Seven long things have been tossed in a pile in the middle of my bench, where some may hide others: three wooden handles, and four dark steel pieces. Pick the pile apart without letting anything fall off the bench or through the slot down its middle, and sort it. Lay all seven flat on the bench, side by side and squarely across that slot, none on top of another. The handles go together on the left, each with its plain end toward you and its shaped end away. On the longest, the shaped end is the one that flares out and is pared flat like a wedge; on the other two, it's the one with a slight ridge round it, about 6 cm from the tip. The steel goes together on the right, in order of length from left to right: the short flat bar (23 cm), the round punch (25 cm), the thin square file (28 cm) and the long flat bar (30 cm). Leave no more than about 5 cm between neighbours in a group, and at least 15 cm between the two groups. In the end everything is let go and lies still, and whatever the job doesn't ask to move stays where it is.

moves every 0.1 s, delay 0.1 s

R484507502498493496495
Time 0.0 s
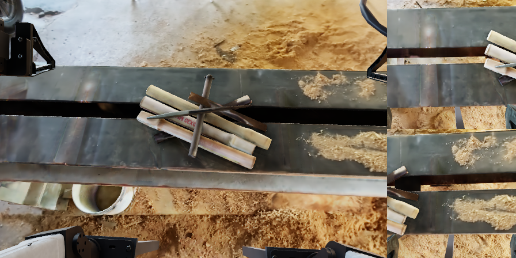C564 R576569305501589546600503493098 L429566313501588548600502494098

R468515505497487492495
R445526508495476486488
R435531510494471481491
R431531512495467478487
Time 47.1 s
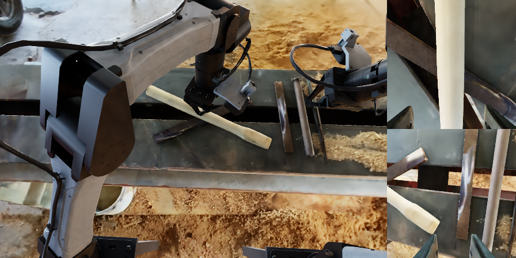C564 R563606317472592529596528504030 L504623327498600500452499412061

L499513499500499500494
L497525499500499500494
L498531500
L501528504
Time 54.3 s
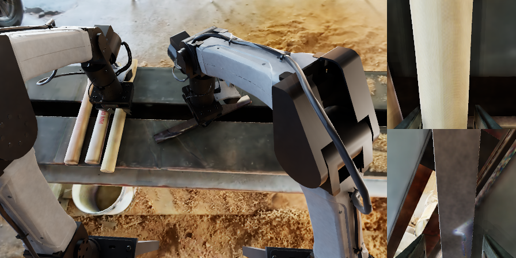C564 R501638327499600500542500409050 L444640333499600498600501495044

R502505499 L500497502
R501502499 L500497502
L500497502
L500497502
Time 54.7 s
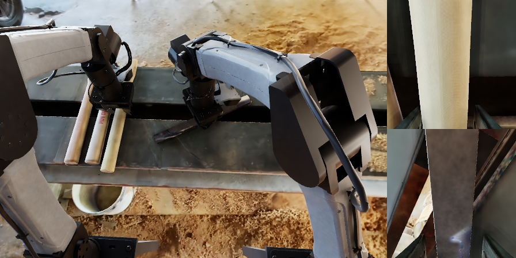C564 R501640326499600499543499410050 L444639333499600498600501494044

L500497502
L500498501
hold
hold
hold
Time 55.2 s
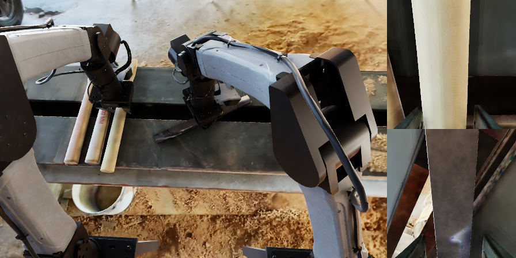C564 R501640326499600499543499410050 L444639334499600499600501494044

hold
R501500500500500500460
R501500500500500500460
R500483501501500500480 L500485500
R499467502501500500485 L500469500
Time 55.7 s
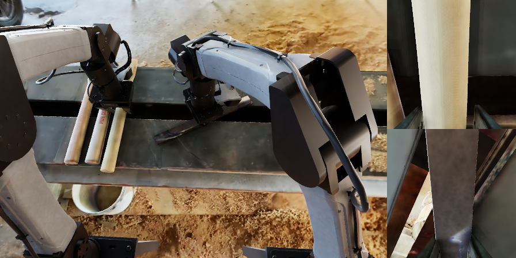C564 R501640325500600498543498410027 L444639334499600499600501494044

R509445502501496500484 L500449500
R518425503502492501484 L500436497
R545435503502481502490 L499443491497500500500
R571449500503472502490 L499455486494500500500
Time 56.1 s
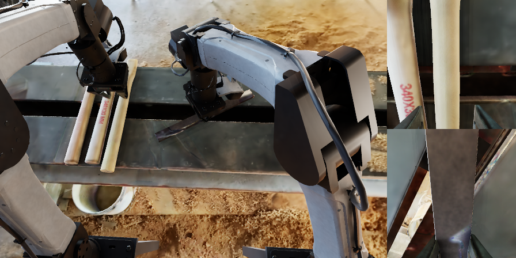C564 R504633326501600496547496412027 L444622338499600505600501494044

R587461496503464502490 L499479482492500500500
R589470497504459503490 L499495483491500500500
R581475503506455504490 L499504486492500500500
R576477507508452505490 L499505490495500500500
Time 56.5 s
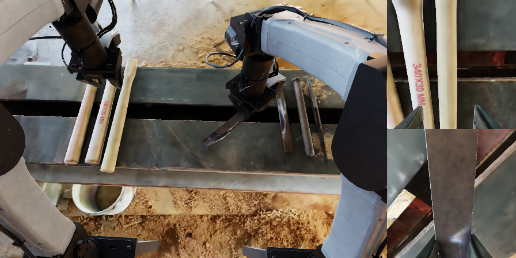C564 R533629324502599490569492428027 L444613336499600503600501494044

R576477508509452505490 L499504494496500500500
R578476509509452504490 L499504496497500500500
R579476508509456503490 L499504496
R579477508510459502490 L500504498
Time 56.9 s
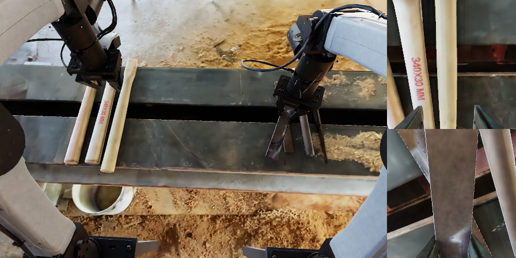C564 R561631323500599490591496459027 L444613335499600501600501494044

R577480507509467502490 L500504499
R575483506508473501490 L500504499
R554497509508480501490 L500504499
R535511512507484500490 L500504499
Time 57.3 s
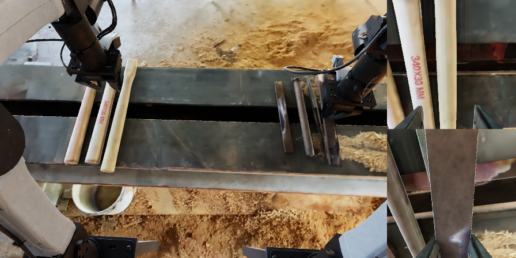C564 R588631322499600492599500483027 L444613334499600500600501494044

R513517513506489500490 L500504500
R499516513506492501490 L500504499
R496510511506495501490 L500504499
R496507511506497501490 L500503500
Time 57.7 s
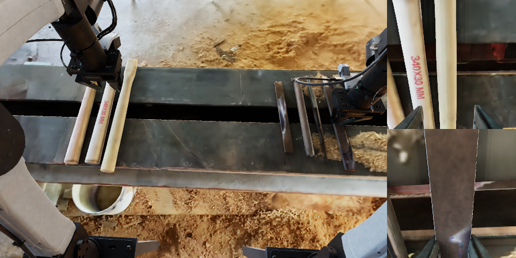C564 R595639322501600494600499492027 L444613334499600500600501494044

R495503508504498502490 L500503500
R494500505502498502490 L500503500
R494500505502498502490
R494500505502498502490
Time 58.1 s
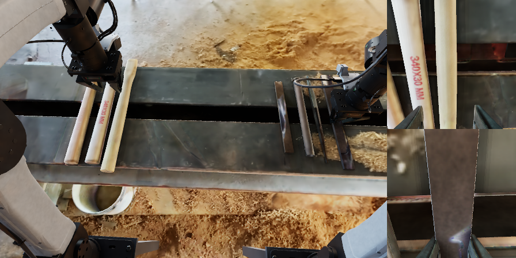C564 R595640323502600496600498493027 L444614334499600500600501494044

R494500505502498502490
R494500505502498502490
R494500505502498502490
R494500505502498502490
R494500505502498502514
R494500505502498502514
R494500505502498502512
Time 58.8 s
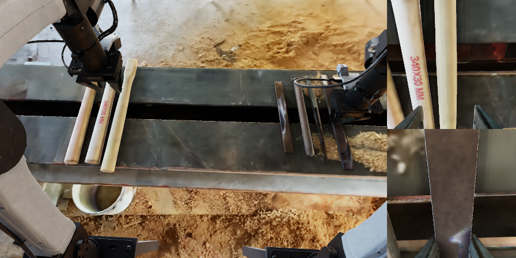C564 R595640323502600496600498493028 L444614334499600499600501494044

R494499503
R495499502
R497499501
R498484500
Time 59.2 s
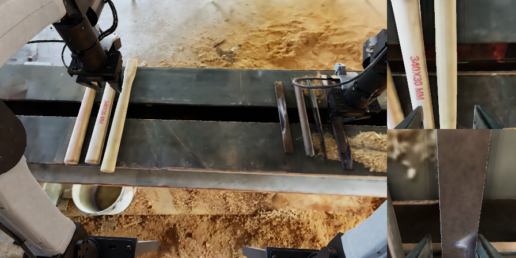C564 R594640325501600498600499495040 L444614334499600499600501494044

R499468500
R500446500
R501427502
R500427500
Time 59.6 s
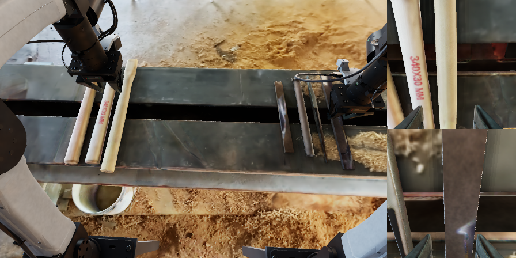C564 R594636325499600496600500495040 L444614334499600499600501494044

R498432495
R497453489
R496470489
R497481490
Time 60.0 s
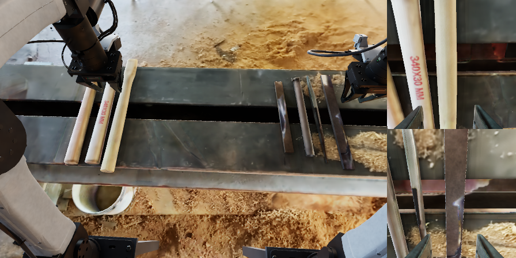C564 R595620327500600498600500495040 L444614334499600499600501494044

R499482494
R500482498
R500482499503501499500
R500483500503501499500
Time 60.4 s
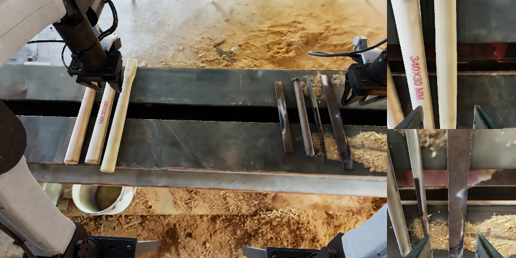C564 R594619325499600495600501495040 L444614334499600499600501494044

R501486501503501499500
R501492501
hold
R500503500
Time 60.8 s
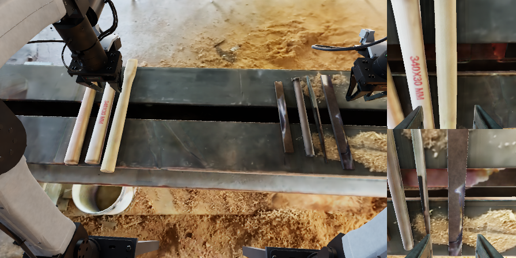C564 R594614325500600498600500495040 L444614334499600499600501494044

R501503500
R501503500
R501503500
R500503501
R500503501
R500503501
R501503500
R501503500
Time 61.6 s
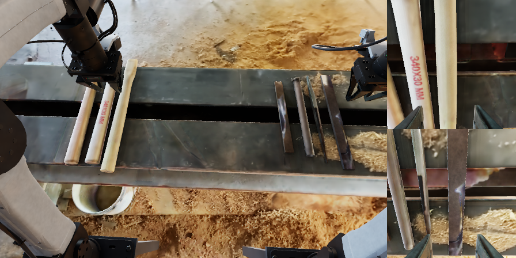C564 R594614325500600498600500495040 L444614334499600499600501494044

R500503501
R500503501
R500502501
R501503500
R500502500
R500502501
R500502500
R500502500
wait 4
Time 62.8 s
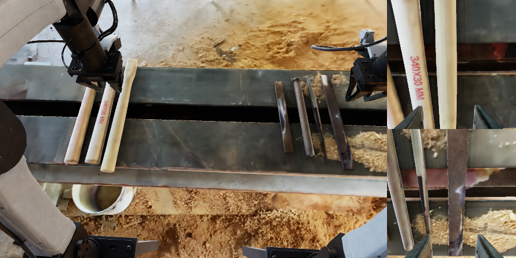C564 R594615325500600498600500495040 L444614334499600499600501494044

hold
hold
hold
hold
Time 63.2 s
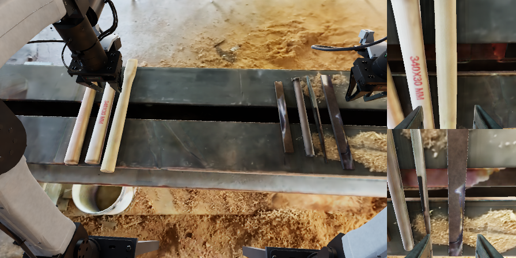C564 R594615325500600498600500495040 L444614334499600499600501494044

hold
hold
hold
hold
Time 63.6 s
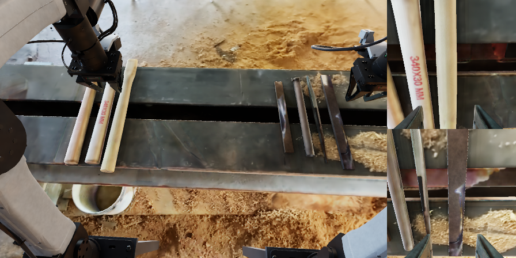C564 R594615325500600498600500495040 L444614334499600499600501494044

done
